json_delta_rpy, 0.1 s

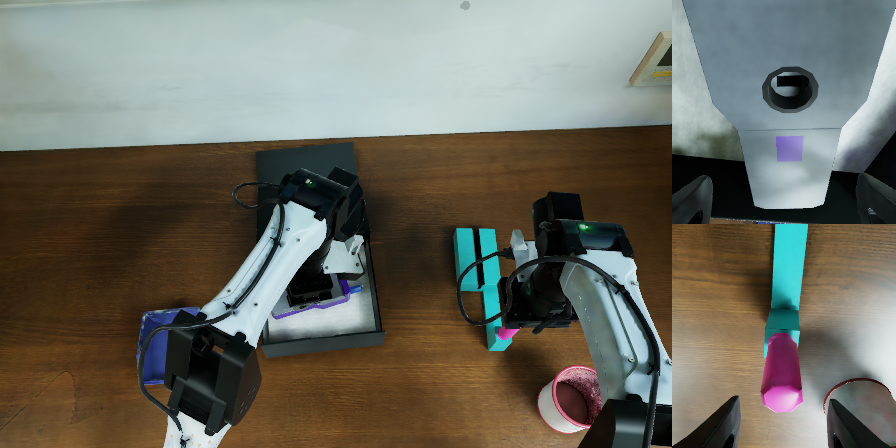R 318 -281 132, -2 3 -100, 0 -100 -3, 42. L 398 62 98, -8 24 -97, -96 -27 2, 67. Camera 60 -7 941, 47 0 -88, -3 -100 -1

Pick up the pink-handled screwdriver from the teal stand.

{"right": {"position": {"x": 0.2, "y": -0.4, "z": -3.6}, "rotation": {"roll": 0.1, "pitch": 0.0, "yaw": -0.6}}, "left": {"grip": 0.64}}
